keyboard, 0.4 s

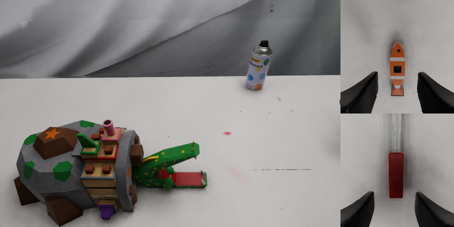R 451 414 368, 0 100 -1, 93 -1 -36, 45. L -506 416 187, 0 100 -1, -20 1 98, 44. Camera 471, -3 68 73, 100 5 0

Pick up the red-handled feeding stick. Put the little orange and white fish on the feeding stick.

R> d1 f20 L> a1 f19 x1
